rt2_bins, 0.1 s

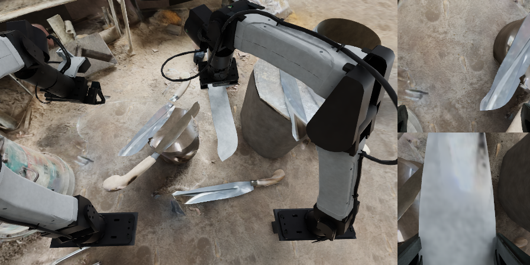R 388 -35 390, 31 -7 -95, 9 -99 10, 57. L 358 368 359, 33 -11 -94, -15 -99 6, 97. Camera -23 45 820, 49 -4 -87, -3 -100 3

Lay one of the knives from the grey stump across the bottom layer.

0 130 136 120 128 128 138 212 128 128 128 128 128 128 0
